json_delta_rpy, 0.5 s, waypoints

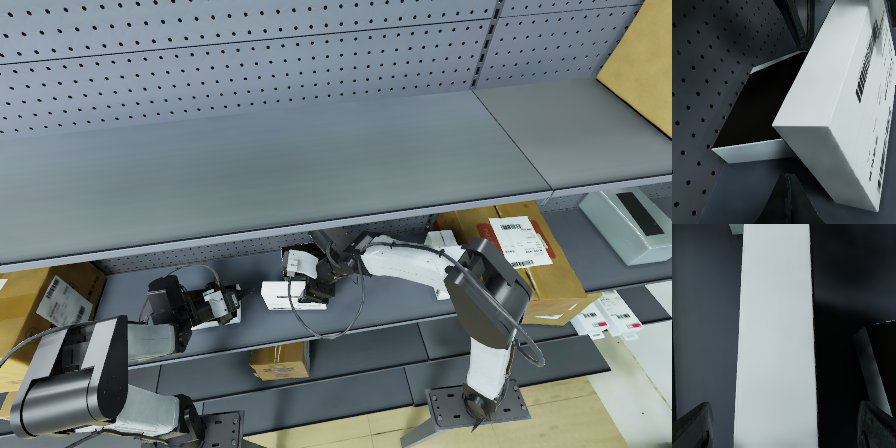R 279 55 95, 6 63 -77, 100 -10 0, 68. L 286 191 91, 46 -85 -24, -82 -31 -48, 0. Camera -96 -7 807, 62 -4 -78, -10 -99 -2

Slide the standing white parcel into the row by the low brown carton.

{"right": {"position": {"x": -0.7, "y": -1.0, "z": -4.7}, "rotation": {"roll": -0.2, "pitch": 0.4, "yaw": -0.4}, "grip": 0.70}, "left": {"position": {"x": 0.2, "y": -0.2, "z": 0.5}, "rotation": {"roll": 0.2, "pitch": 0.4, "yaw": -0.1}}}
